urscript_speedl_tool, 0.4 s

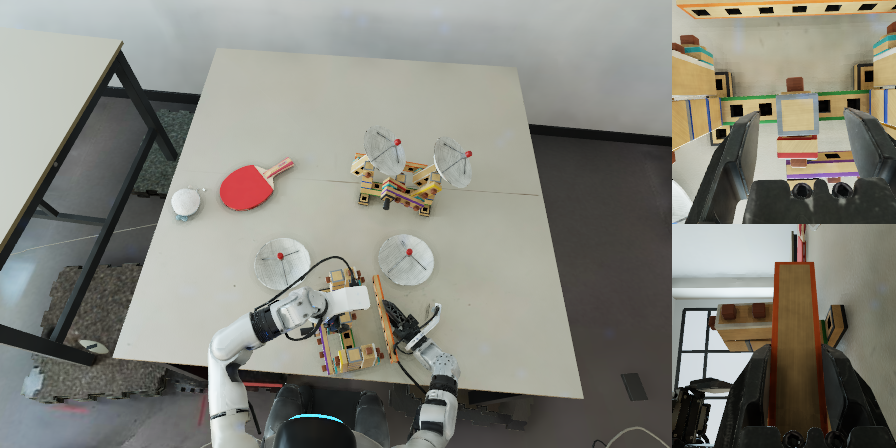R 139 988 287, -64 1 77, -1 100 -2, 31. L 31 916 241, 49 87 8, 19 -2 -98, 57. Camera 1050, 1 88 47, 100 -1 0

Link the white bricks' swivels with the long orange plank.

speedl(in_tool([0.000, 0.000, 0.000, 0.00, 0.00, 0.00]), a=5) # right
rq_move(255) # right
speedl(in_tool([-0.008, -0.003, 0.030, 0.02, -0.01, -0.02]), a=5) # left
rq_move(80) # left
